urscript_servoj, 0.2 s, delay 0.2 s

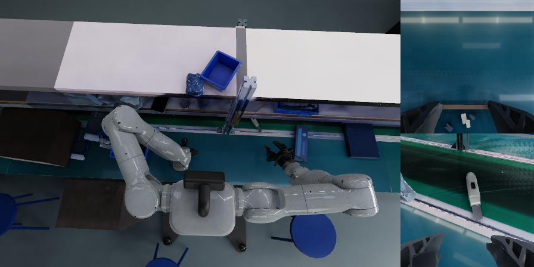R joints -106 25 32 -117 80 -48 0, 303 -370 85, 79 36 -50, 42 -91 0, 47. L joints 164 65 -123 -135 -149 -34 53, 268 103 15, 37 -1 -93, -1 -100 0, 44. Camera 15 9 1160, 30 1 -95, 5 -100 0
servoj([-1.8521, 0.4289, 0.5611, -2.0395, 1.3889, -0.8352, -0.0018]) # right
rq_move(102) # right
servoj([2.8699, 1.1304, -2.1537, -2.3563, -2.5928, -0.5847, 0.9217]) # left
rq_move(112) # left

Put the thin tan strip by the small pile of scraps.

rq_move(99) # right
servoj([2.8699, 1.1318, -2.1537, -2.3566, -2.5928, -0.5858, 0.9217]) # left
rq_move(63) # left
